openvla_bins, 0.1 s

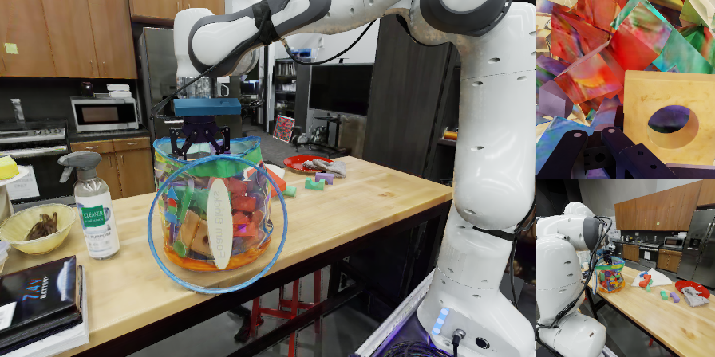R -164 -28 714, -2 94 34, -94 9 -32, 74. Camera 436, 2 -94 -34

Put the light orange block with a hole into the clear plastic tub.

128 128 128 128 128 128 159
